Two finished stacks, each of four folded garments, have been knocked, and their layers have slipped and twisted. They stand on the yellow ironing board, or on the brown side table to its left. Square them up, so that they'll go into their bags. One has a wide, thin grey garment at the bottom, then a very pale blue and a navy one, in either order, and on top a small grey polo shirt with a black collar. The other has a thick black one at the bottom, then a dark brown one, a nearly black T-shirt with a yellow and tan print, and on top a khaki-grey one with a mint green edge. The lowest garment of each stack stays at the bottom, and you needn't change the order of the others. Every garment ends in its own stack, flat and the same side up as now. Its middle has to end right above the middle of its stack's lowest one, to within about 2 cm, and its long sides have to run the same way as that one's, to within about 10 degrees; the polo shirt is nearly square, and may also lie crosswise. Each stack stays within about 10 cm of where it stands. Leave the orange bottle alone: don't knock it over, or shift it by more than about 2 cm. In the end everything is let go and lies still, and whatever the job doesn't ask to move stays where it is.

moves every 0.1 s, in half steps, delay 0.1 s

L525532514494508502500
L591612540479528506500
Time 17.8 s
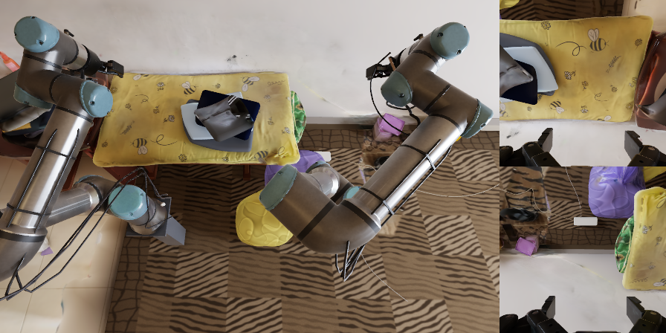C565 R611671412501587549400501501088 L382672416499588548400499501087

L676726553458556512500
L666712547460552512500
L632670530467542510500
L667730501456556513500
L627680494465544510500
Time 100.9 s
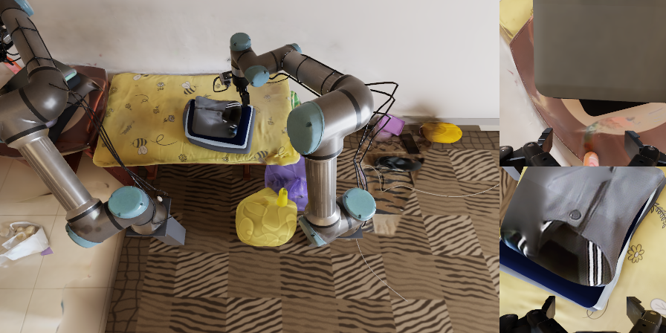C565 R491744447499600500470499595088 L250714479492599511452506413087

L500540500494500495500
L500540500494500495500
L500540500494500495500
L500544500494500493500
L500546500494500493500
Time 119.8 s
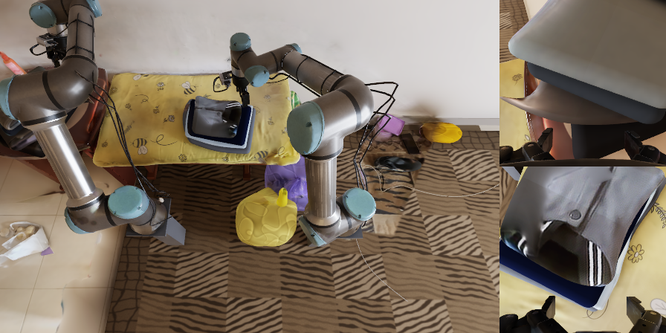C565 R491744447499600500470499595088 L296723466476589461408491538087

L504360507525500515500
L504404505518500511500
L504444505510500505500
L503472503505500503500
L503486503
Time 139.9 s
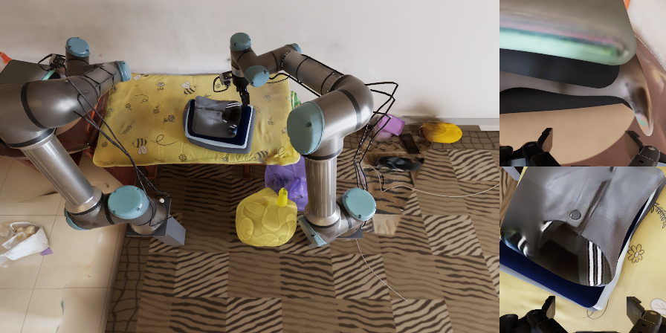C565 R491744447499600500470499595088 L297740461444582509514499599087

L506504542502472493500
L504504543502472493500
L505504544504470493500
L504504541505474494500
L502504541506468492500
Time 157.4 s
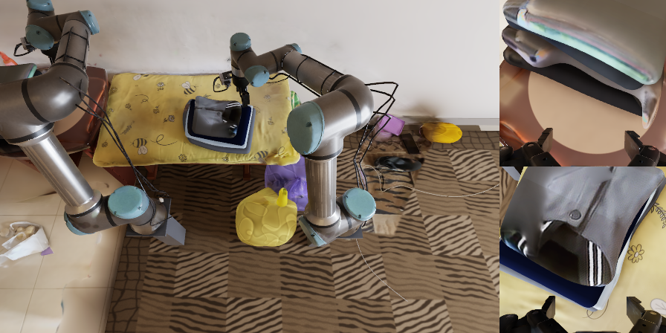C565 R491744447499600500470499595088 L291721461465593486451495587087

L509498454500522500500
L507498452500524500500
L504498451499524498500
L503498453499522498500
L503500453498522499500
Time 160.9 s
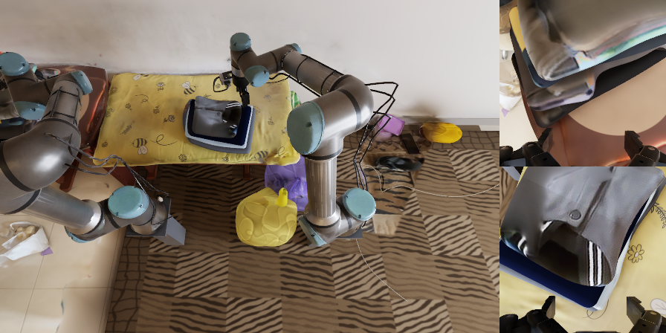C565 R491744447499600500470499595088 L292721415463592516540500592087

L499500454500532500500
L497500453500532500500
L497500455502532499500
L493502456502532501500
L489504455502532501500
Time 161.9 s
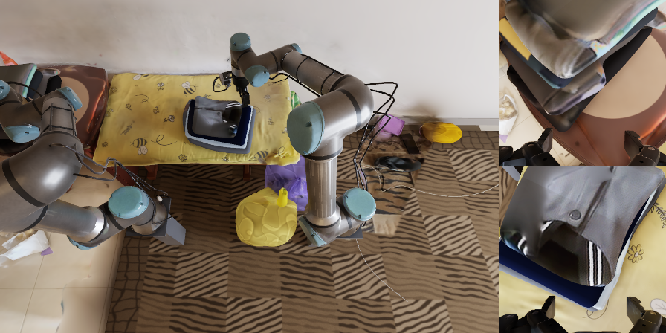C565 R491744447499600500470499595088 L289721402469591527567500575087

L475506466502528499500
L475508466502528499500
L477508471502524499500
L478508473502524501500
L477508478502522501500
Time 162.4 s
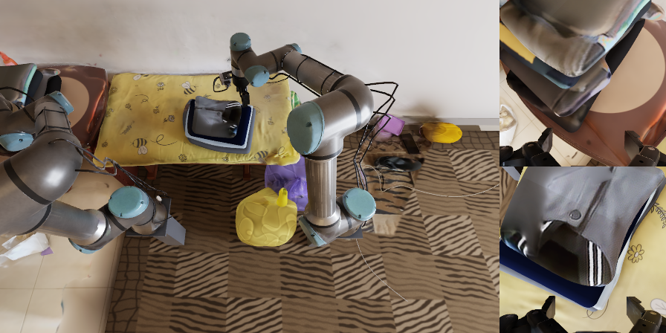C565 R491744447499600500470499595088 L286722396473591531576500565087

L476506482502522501500
L477506484500522500500
L479506485500520500500
L480506487500520500500
L486506489500516500500
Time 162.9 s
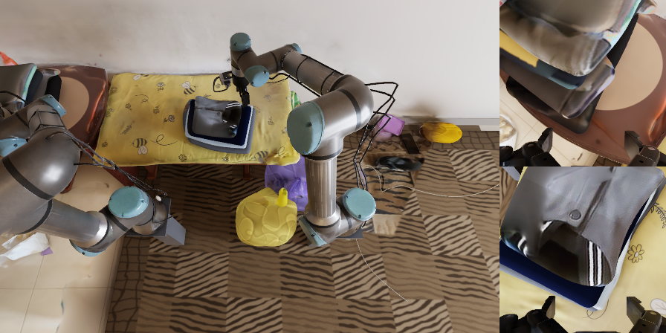C565 R491744447499600500470499595088 L282723393476591534583500556087

L487506491502514499500
L488506495502512499500
L489506497502512499500
L489506497502510499500
L489506499500510500500
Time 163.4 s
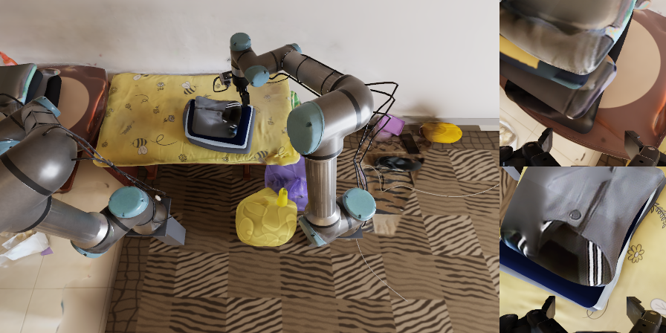C565 R491744447499600500470499595088 L280725392479591536587500549087

L489506499500510500500
L491506498500508500500
L491506498500508500500
L494506500500508500500
L494504500500506500500
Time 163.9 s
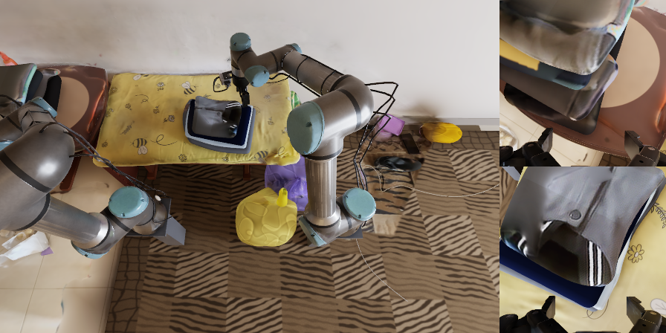C565 R491744447499600500470499595088 L278726391481591537589500546087

L494504500502506499500
L494504500502506499500
L496504499502506499500
L494504500500506500500
L494504502500506500500
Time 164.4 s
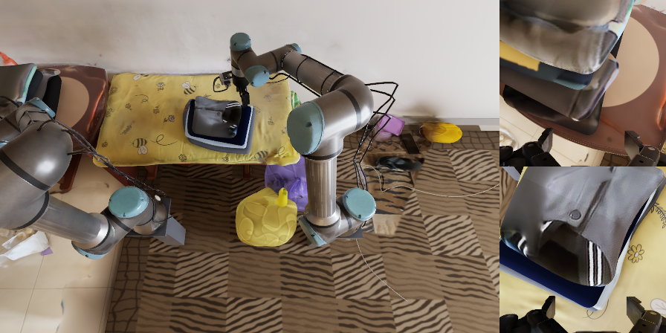C565 R491744447499600500470499595088 L277726391482591538590500543087

L494504502
L496504501500506500500
L496504499
L496502501
L498502501
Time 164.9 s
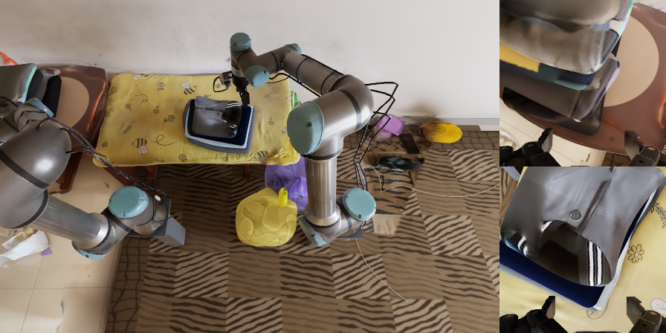C565 R491744447499600500470499595088 L276727391483591538591500541087

hold
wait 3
L499510504
L496522507
L494532508502502499500
L495542510
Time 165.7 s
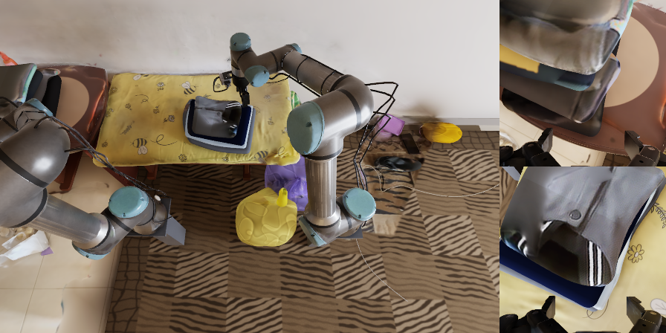C565 R491744447499600500470499595088 L275728391483591538592500540087

L495548510
L494550508
L494546508
L494544508
L496542507
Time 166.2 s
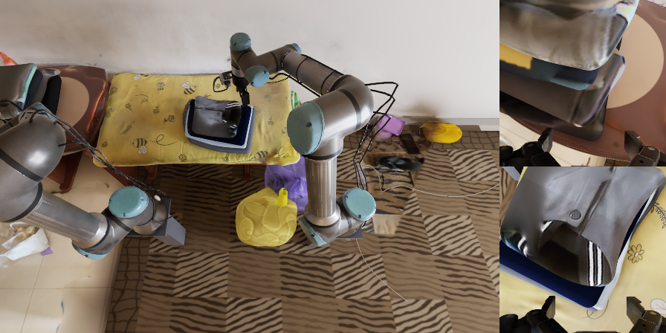C565 R491744447499600500470499595088 L274734393484591539592500539087

L496540507
L498538507
L498536507
L498532507
L498528509
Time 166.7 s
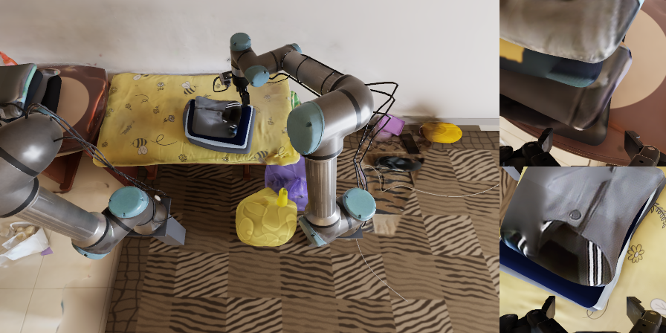C565 R491744447499600500470499595088 L274740394484591539592500539087

L499522511
L500518513
L500514513
L500510513
L500506513
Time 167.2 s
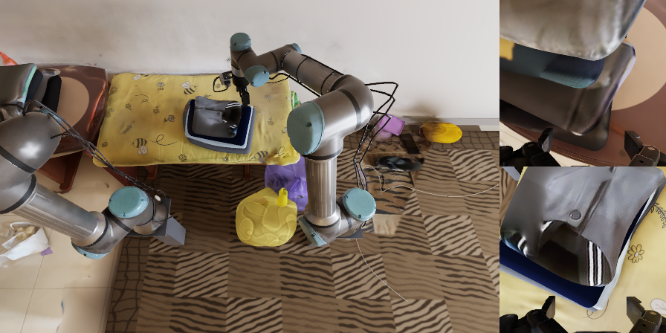C565 R491744447499600500470499595088 L273743396484591539592499539087

L500504513
L500502513
L499500511
L501496512
L502492514
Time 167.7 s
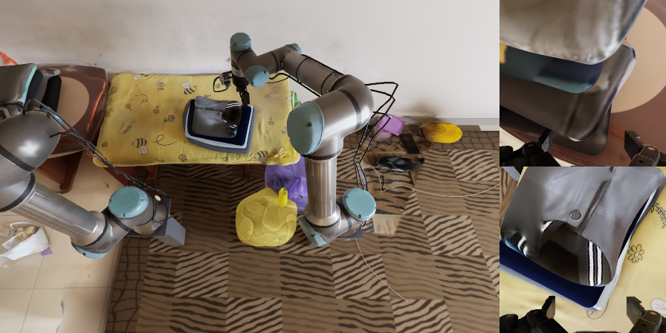C565 R491744447499600500470499595088 L273744397484591539592499539087

L503488516
L503484518
L504486513
L503488510
L502492506
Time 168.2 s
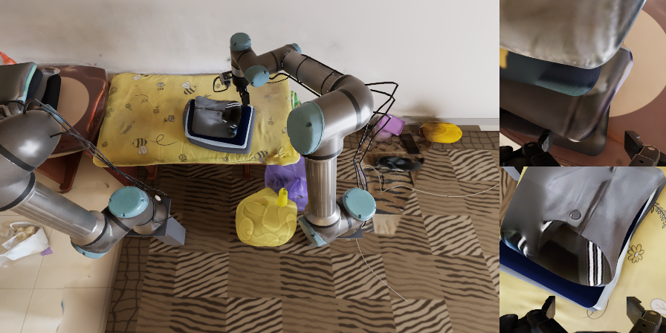C565 R491744447499600500470499595088 L273742399484591539592499539087

L501496504
L501496502
L501496502
hold
hold
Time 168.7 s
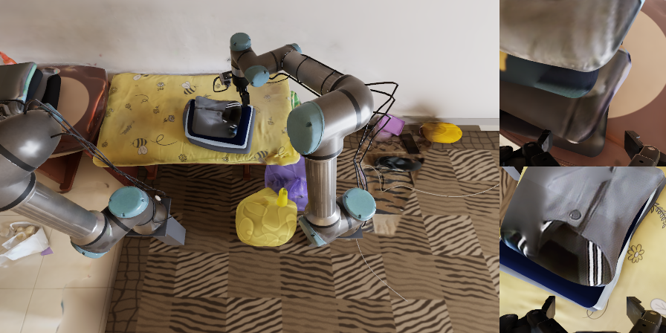C565 R491744447499600500470499595088 L274742400484591539592499539087

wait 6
L502500501
L505500503
L507500504
L507498504
L509500504
L509500504
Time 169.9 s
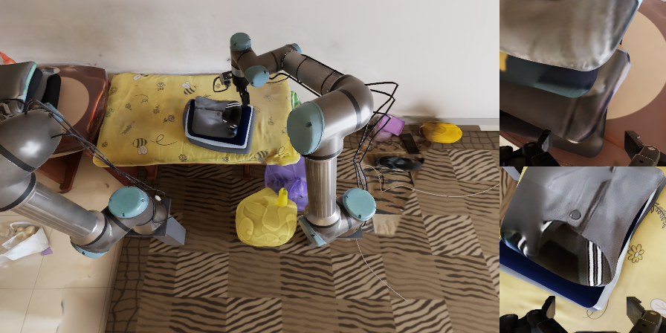C565 R491744447499600500470499595088 L274741400484591539592500539087

L509500504
L509502504
L509502504
L509502504
L509502504
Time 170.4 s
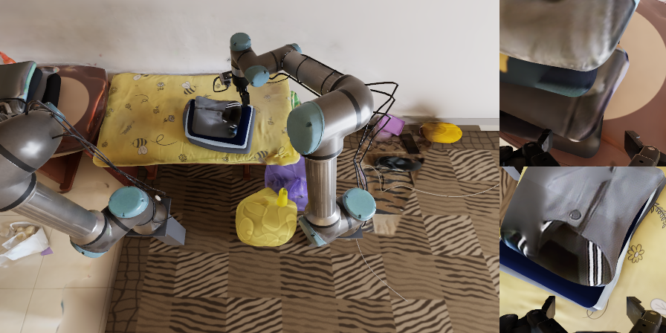C565 R491744447499600500470499595088 L275741401484591539592500539087

L509500502
L509500502
L509500502
L509502502
L508502500
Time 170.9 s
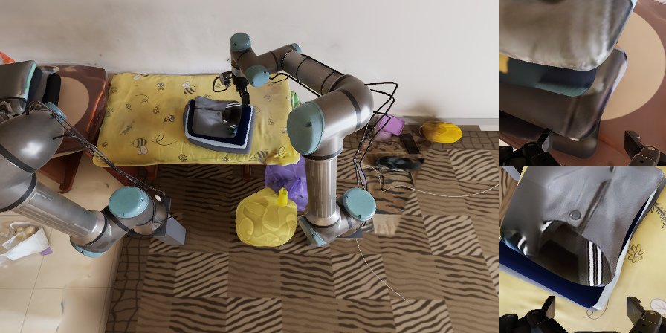C565 R491744447499600500470499595088 L276740402484591539592500539087

L506504500
L506504498
L504504499
L504502499
L504502499
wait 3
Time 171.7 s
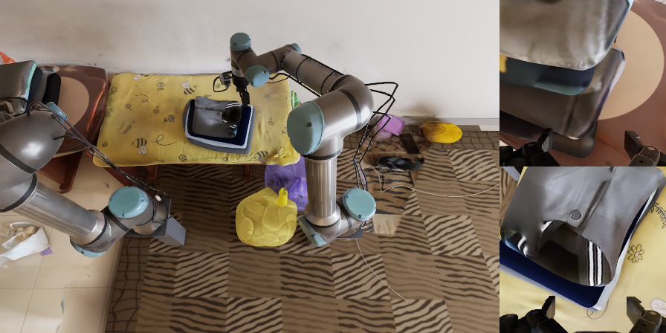C565 R491744447499600500470499595088 L277741402484591539592500539087

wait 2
R503488497 L503498489
R505478494 L506494479
R506474492 L506492477
R513438482 L508458471
R523408472 L511424468
R532376461 L511388466
R540354453 L509360466
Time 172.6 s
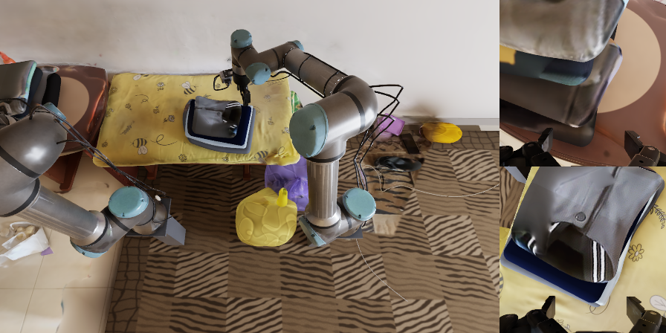C565 R493738445499600500469500595088 L278737398484591539592499539087

R545342447 L507344467
R548336442 L506336465
R537372456 L505372474
R538370453 L505370474
R538368453 L505366474
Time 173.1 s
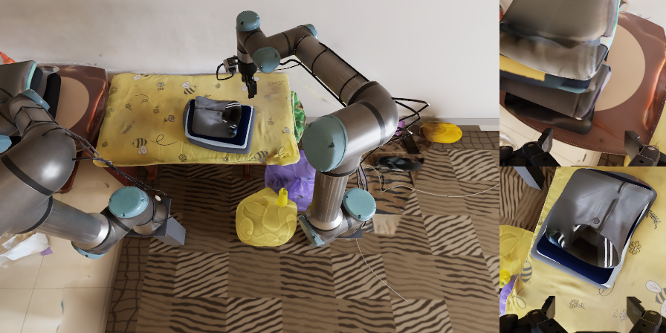C565 R499714437499600500469500595088 L280714393484591539592499539087

R543354448 L504354472
R546344445 L506342469
R537376456 L503376474
R526414469 L503412482
R515450481 L501448489
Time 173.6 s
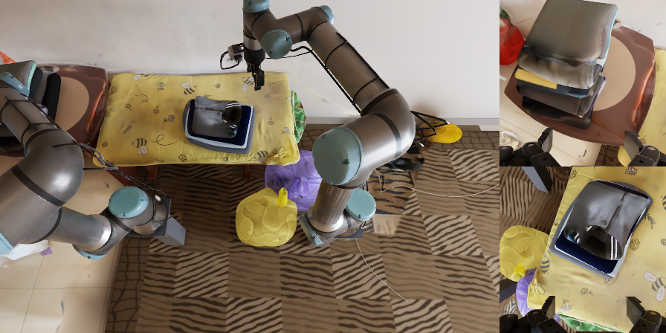C565 R505696430499600500469500595088 L280696389484591539592499539087

R508474491 L501472496
R505486496 L499484498
R502492499 L498490499
R502494499 L498494501
hold
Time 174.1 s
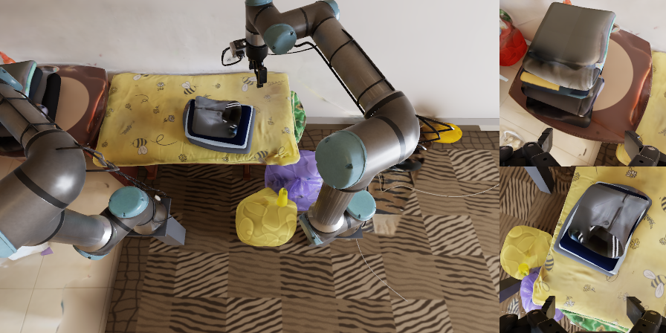C565 R506691428499600500470500595088 L281691388484591539592499539087

hold
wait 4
L497502505499496498500
L495502510499492496500
L491502517498488494500
L486498525498482492500
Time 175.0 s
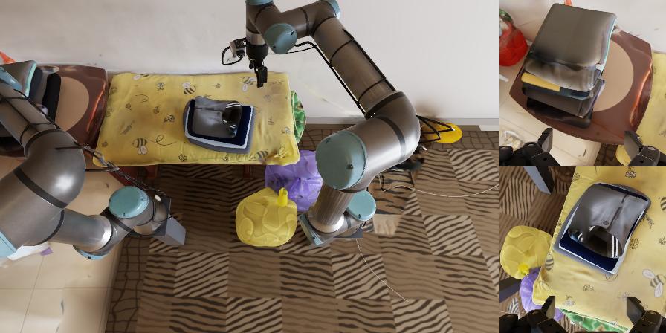C565 R506691428499600501470499595088 L280691389484591539592499540087

L482498532497478488500
L479496542496472487500
L475496549496466485500
L473496558495462483500
L471498565495456483500
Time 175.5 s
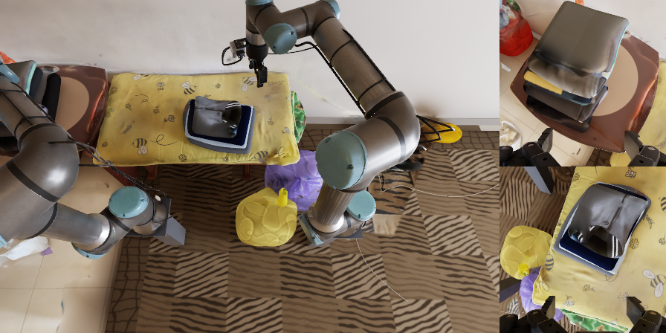C565 R506691428499600500470499595088 L277690394485592535586495551087

L469498574495452483500
L469500580492448481500
L469500586492444481500
L469502593491440482500
L470504598491438484500
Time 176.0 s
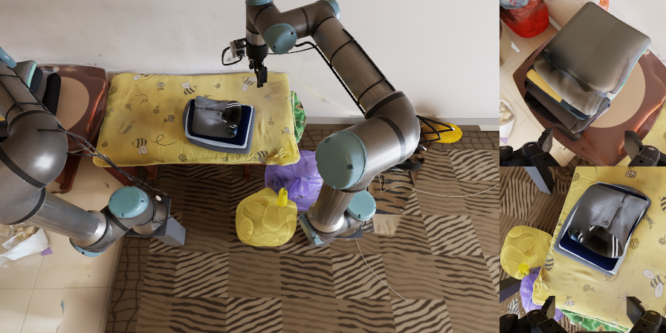C565 R506691428499600500470499595088 L273690405485595529569489571087

L472506604491434484500
L476508609492432486500
L479510613492430488500
L482512616491428490500
L485516619491428492500
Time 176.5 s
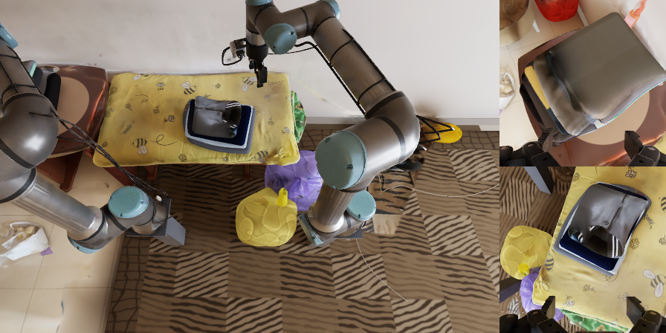C565 R506691428499600500470499595088 L268691420485597519540488591087

L488518622492426494500
L492520623493426496500
L497522626494426500500
L501524625494426502500
L506526626495426504500
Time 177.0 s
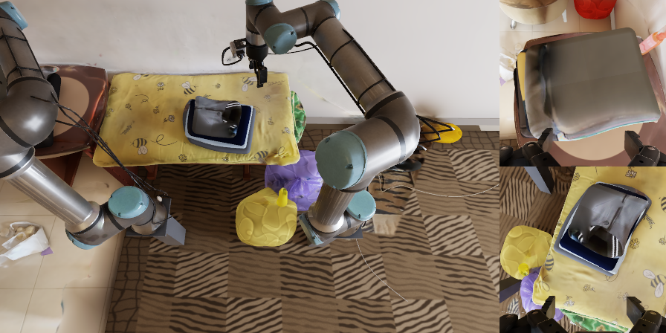C565 R506691428499600500470499595088 L267694438482598509503491600087

L511528622495428506500
L515530621496430509500
L520532617497432511500
L523532614498434513500
L526532609500436513500
